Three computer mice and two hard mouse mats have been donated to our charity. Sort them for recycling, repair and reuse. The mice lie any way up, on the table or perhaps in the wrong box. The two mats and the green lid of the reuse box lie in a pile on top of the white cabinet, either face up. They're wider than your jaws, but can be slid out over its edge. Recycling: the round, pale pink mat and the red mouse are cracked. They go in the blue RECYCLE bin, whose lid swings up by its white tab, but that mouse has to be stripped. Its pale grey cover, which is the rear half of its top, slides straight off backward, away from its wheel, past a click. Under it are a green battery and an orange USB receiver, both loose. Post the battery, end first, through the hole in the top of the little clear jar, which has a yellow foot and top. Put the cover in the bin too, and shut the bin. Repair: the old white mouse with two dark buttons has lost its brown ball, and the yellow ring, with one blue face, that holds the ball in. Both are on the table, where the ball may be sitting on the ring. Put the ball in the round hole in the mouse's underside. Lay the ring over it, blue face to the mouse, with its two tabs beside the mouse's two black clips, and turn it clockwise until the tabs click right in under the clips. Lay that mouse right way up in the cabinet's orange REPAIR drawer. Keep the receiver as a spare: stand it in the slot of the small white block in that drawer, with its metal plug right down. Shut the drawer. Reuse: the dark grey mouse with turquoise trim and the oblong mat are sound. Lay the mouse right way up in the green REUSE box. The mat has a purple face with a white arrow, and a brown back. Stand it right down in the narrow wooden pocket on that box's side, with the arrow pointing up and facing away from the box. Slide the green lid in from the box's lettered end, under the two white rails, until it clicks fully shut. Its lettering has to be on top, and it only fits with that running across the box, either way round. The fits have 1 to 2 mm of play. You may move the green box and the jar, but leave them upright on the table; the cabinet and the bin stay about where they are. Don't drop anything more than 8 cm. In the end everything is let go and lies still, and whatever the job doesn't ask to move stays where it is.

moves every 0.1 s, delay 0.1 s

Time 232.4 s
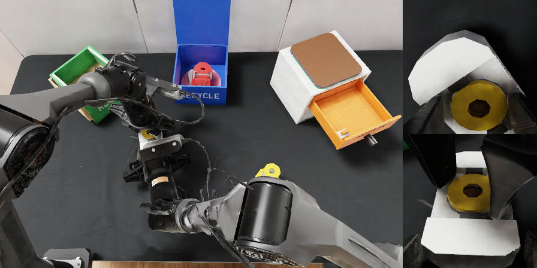C564 R466674326473547584595499531075 L463671334499600500594501465047

L500499499499491499500
L501499500499492499500
L501499500500494499500
L501499500500496500500
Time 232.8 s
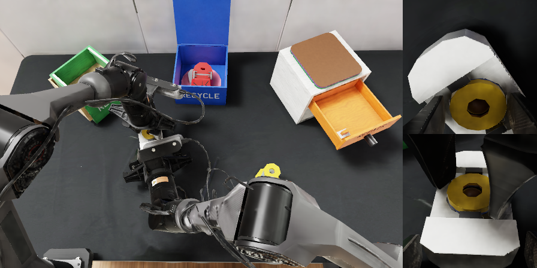C564 R466674326473547584595499531075 L463671334499600500595501469046

hold
R503492488
R507483476
R508484478
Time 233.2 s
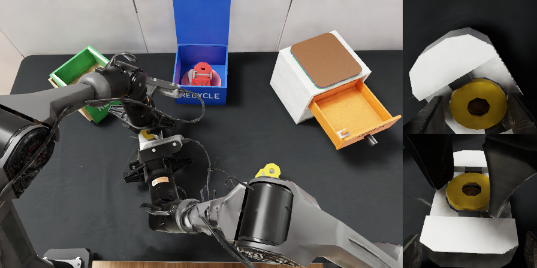C564 R467674324473548584595499531075 L463671334499600499596501471046

R510477476
R513473475500501501500
R513475479
R517471489497500504500
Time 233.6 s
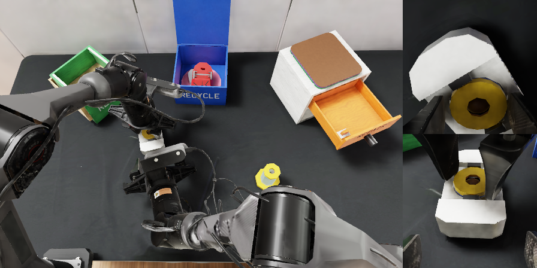C564 R469667316472549583595501531075 L463671334499600499596501471046

R522467498495499507500
R525464501492498509500
R524464508491498511500
R523466512492497511500
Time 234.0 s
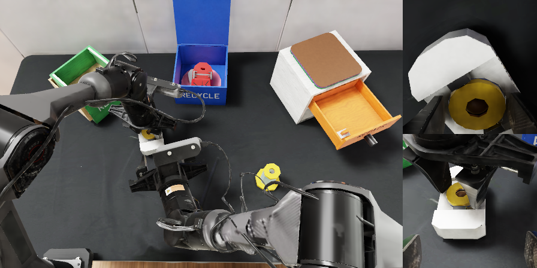C564 R476656315468552579594510531075 L463671334499600500596501471046

R523467515493496511500
R516478510495497508500
R516478511496496507500
R519476513497495507500
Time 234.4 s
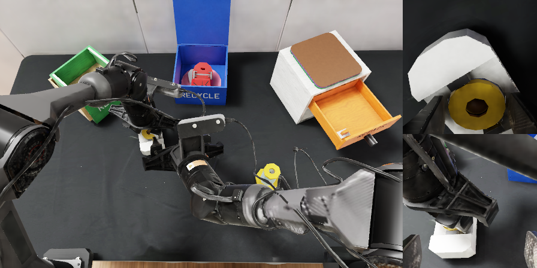C564 R482646320460554574592525531075 L463671334499600500596501471046

R522471515496495509500
R517478512498496507500
R517479511499496505500
R520477512499496504500
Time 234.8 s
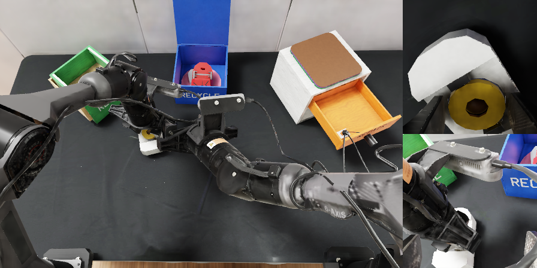C564 R489637326452552571588535533075 L463671334499600500596501471046

R523473514499495505500
R518479511500496504500
R524474513502495502500 L499487500
R532467517503495502500 L499474500
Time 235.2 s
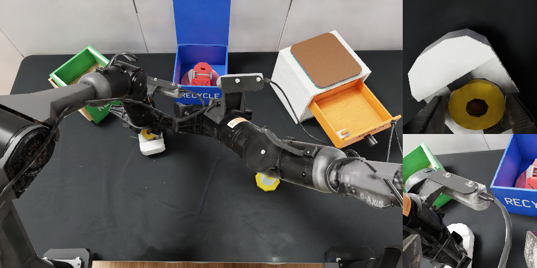C564 R496629331447550569584540536075 L463670334499600500596501471046

R535464518504495500500 L500473498501496500500
R532468516504496498500 L500477496503493501500
R524473512504496497500 L500484495504491501500
R519476509504496497500 L499488495503492501500
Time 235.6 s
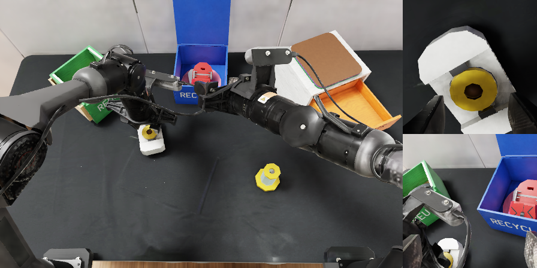C564 R507619337444548568583540540075 L464663334499600502597502476046

R511483505503497498500 L498493495502495501500
R505490502503498498500 L498493493503490502500
R501494500502499499500 L499492491506485502500
R500494500 L500492490508481501500
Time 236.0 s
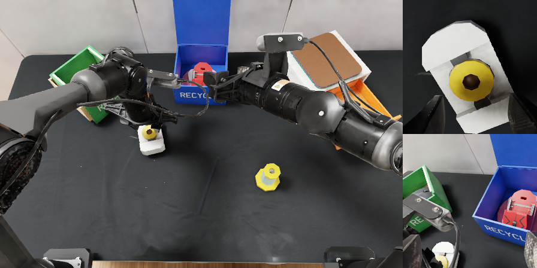C564 R510616339443547568582538542075 L464662332497600504599504484046

R500494500 L501493490510480500500
R500494500 L501495492511480499500
R500495500 L502496493511480498500
R500497500 L501497496508486498500
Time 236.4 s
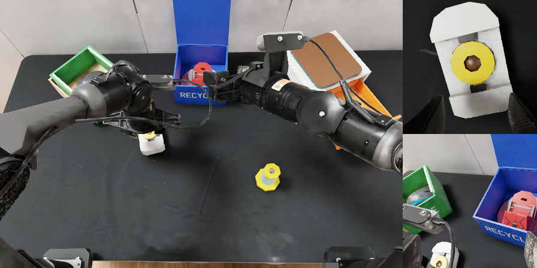C564 R509615339443547568582538543075 L464660328493599512600506507046

L501500498508488498500
L500502498508489497500
L501504497508488497500
L501502499506491497500
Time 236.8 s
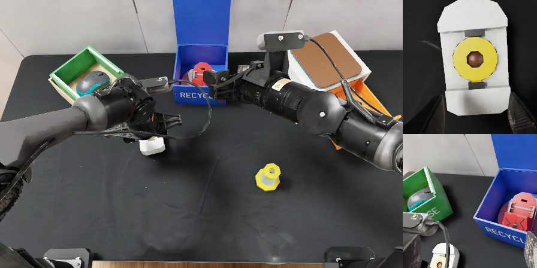C564 R510615339443547568582538543075 L465661327492598519598504522046

L500500500504495498500
L500498501503498498500
L500498500
L500498500
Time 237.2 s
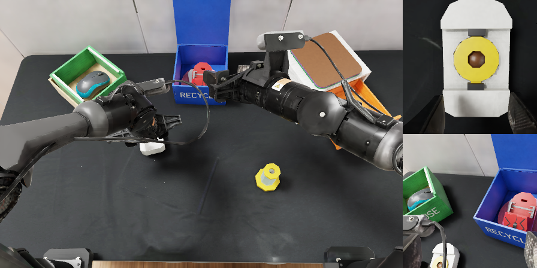C564 R510615339443547568582538543075 L465662327492597522596502528046

L500498500
hold
hold
hold
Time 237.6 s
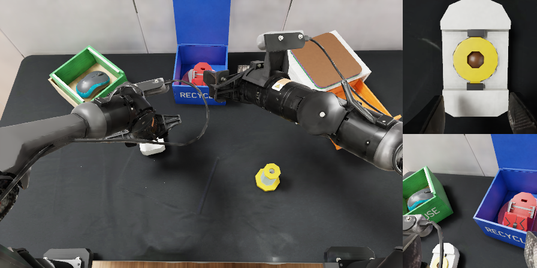C564 R510615339443547568582538543075 L465661327493597523596501528046

hold
hold
L500500500500500500535
L500500500500500500535
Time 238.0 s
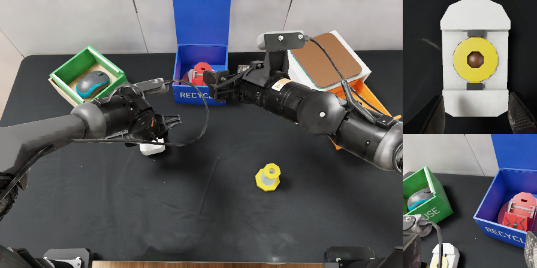C564 R510615339443547568582538543075 L465661327493597523596501528060

L500500500500500500520
hold
hold
hold
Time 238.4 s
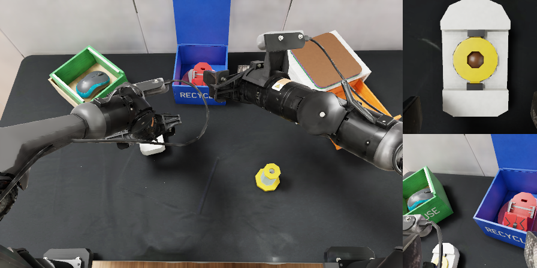C564 R510615339443547568582538543075 L465661327493597523596501528080

hold
L499510503500501500500
L499519505500502500500
L498522505
L497523505499502501500
L496521505
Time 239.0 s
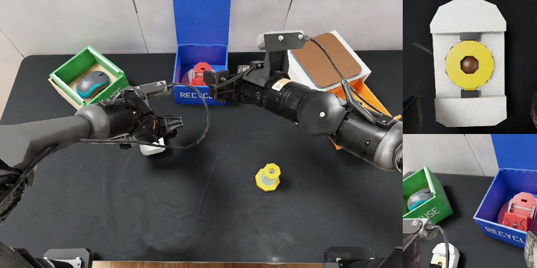C564 R510615339443547568582538543075 L466665328494597524597500525080

L496518504
L495516503
L495514503
L495514503
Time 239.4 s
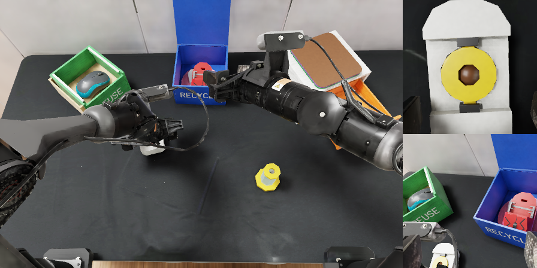C564 R510615339443547568582538543075 L466670329494597525597500524080

L496514502
L496514502
L495511501
L495509501
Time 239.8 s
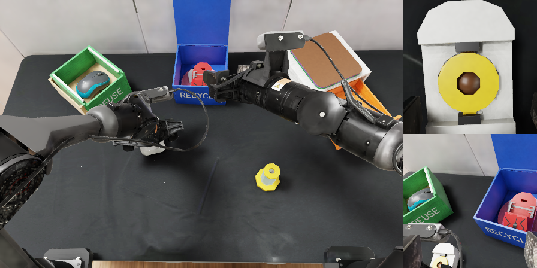C564 R510615339443547568582538543075 L466672330494597525597500523080

L496507500
L496506500
L496505500
L496505500
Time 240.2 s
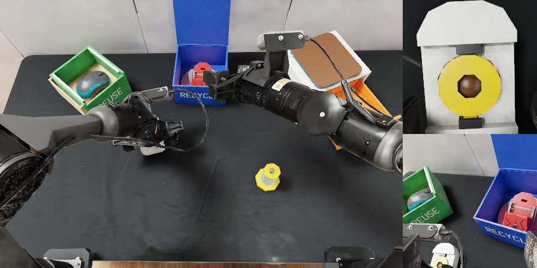C564 R510615339443547568582538543075 L465673330494597525597500524080

L497504500
L498503500
hold
hold
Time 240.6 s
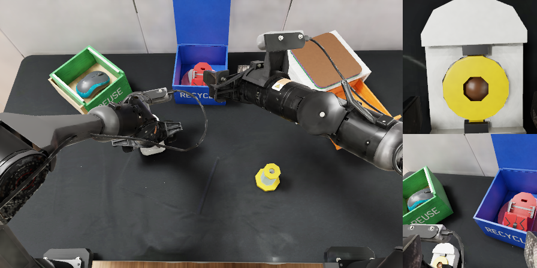C564 R510615339443547568582538543075 L464674330493597524597501524080

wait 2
L500500500500501500491
L500499500500501500491
L500500500500501500482
L500500500500500500482
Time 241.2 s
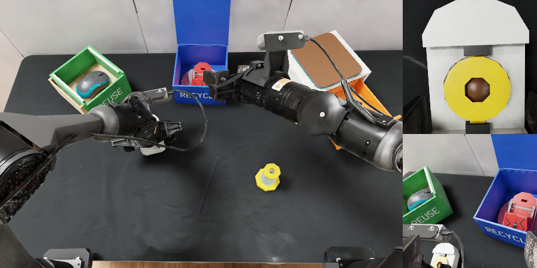C564 R510615339443547568582538543075 L464674330493597523597501524068

L501500500500500500482
L501500500500500500482
L500500500500500500491
L500499500500500500491
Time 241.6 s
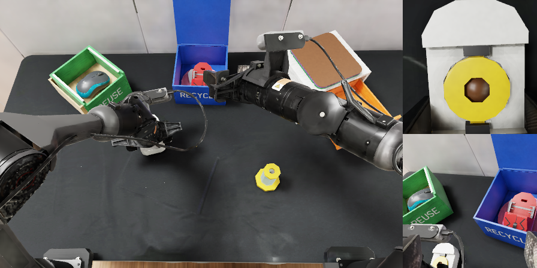C564 R510615339443547568582538543075 L464674330493597523597501524060

L501500500500500500491
L500500500
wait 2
R500498502496501504500 L500485500
R499497504491503508500 L500470500
R499499503491502507500 L500471500
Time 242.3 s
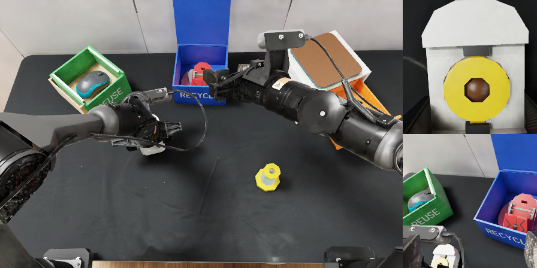C564 R510614339443546568582539543075 L464673330493597523597501523060

R498502503487502509500 L504463503501496495490
R498505503485502510500 L507459505501493490490
R497506502485502509500 L507460506501493489490
R497506503483502511500 L509458507500491485490
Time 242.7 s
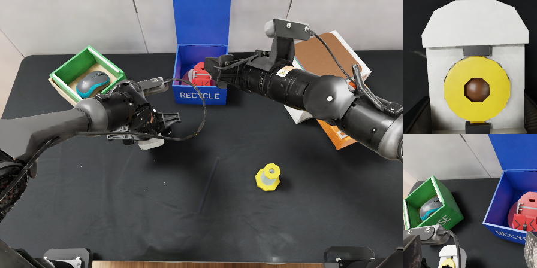C564 R510611342440547565578553533075 L465662330499597523596495529060

R496506504480503513500 L511457508500490482490
R496505505479502515500 L513455510500488479490
R495504505478503517500 L515455510500488477490
R495503504478502517500 L516456511500489476490
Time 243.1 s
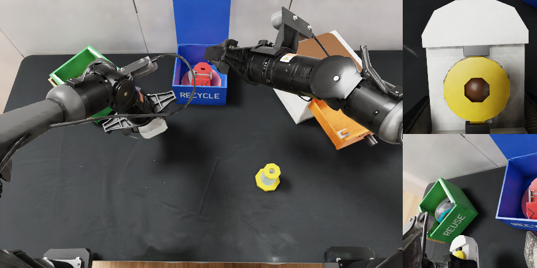C564 R510610344437549560571567520075 L468652333513597522590479539060

R494502504478501517500 L516457511500490476490
R493502504478500517500 L516456511501491476490
R493502504478500518500 L517456511501491476490
R493501504478499518500 L517455512501492475490
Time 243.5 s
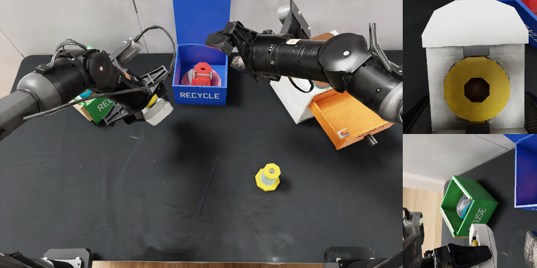C564 R509609347429548551556583500075 L473640337536590524574457552060

R492500504478499518500 L517455512501492475490
R492499503478498518500 L517454512502493474490
R491498503478497518500 L517453512502493474490
R491498503478496519500 L517452512502494474490
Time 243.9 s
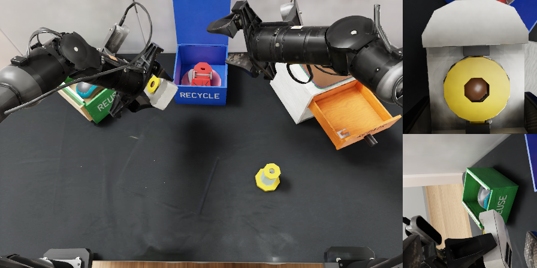C564 R508607350421544543539590480075 L478630341556578528554440559060

R491498503478496519500 L517451512502495474490
R490497503479495519500 L517451512502495474490
R489496503479495519500 L517451512502496474490
R491498500485495514500 L512463507503498481490
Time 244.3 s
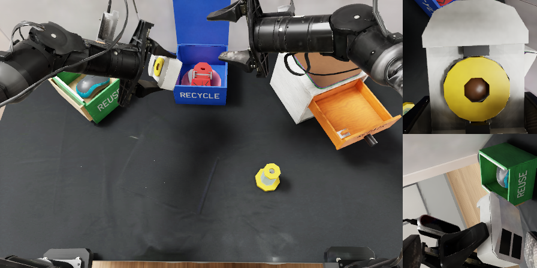C564 R506606353414537534524590464075 L482620345570563533534430562060

R491498499487495513500 L511466506503498483490
R491498500487495513500 L511469505502499483490
R491497501487495513500 L510470505501499483490
R493498500490496510500 L507476503501499488490
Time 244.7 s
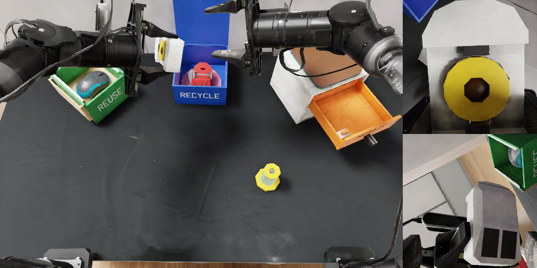C564 R504605354408528527512586451075 L485611348580547537516423562060

R492499499492496508500 L506479503501500490490
R491499499492496508500 L506480502501500490490
R491499499492496508500 L506480502502500490490
R490500499493496508500 L506480502502500490490
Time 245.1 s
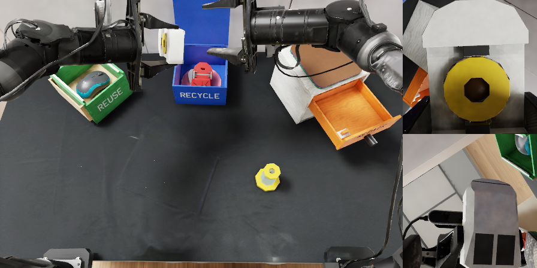C564 R502605356406524524508583445075 L486607350583540539508422563060

R491500499493496507500 L506481501502501491490
R491500499493496507500 L505482501501501491490
R491499498493495507500 L505482501501501491490
R492499496495496506500 L504484500501501493490
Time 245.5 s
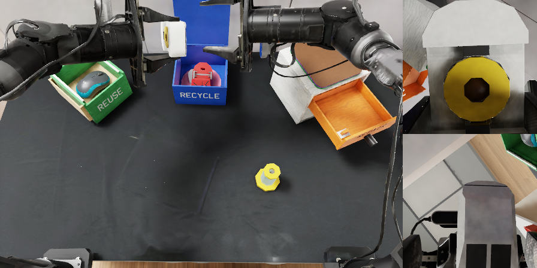C564 R500605357405521522504581442075 L487605351585535540502422563060

R493500495496496505500 L504486499502501495490
R495500495497497504500 L503487498502501497490
R495501494497496503500 L503488498502501497490
R495501494498496503500 L502489498502501497490
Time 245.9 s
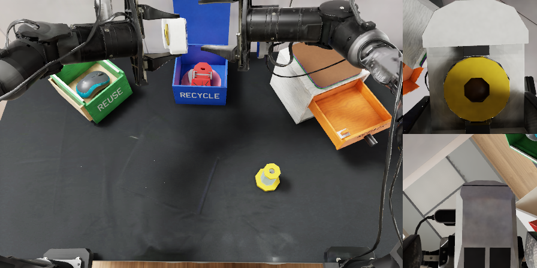C564 R500605358404519522502580440075 L487604351586532540500422563060

R495501494498497503500 L502489498502501497490
R496501495498497502500 L502490497502502498490
R498501497 L502492497
R499502498 L501493498
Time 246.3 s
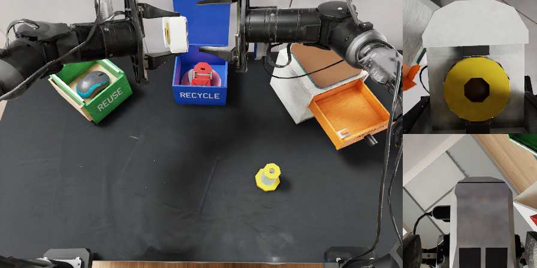C564 R499605356403517519502579439075 L488603351586531540499422563060

L500496499
L500497500
L500498500
hold
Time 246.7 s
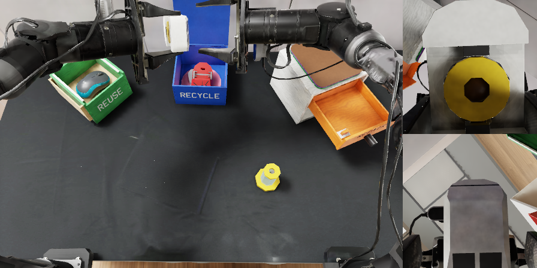C564 R498605356403517518503579439075 L488602351587530539499421562060

hold
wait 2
R491502502
R484504503500501500500
R481505504
